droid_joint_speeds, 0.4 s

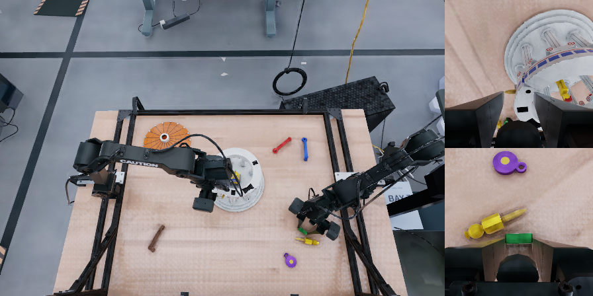R joints 26 69 15 -8 -13 157, -137 -273 16, -41 30 -86, 59 81 0, 34. L joints -2 105 89 -55 2 10, -27 45 161, -4 -31 -95, 98 -21 2, 37. Camera -265 1 1040, 41 3 -91, 1 -100 -2

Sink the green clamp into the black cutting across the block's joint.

[0.00, 0.00, 0.00, 0.00, 0.00, 0.00, 0.99, 0.00, -0.30, -0.41, 0.20, 0.02, -0.07, 0.53]
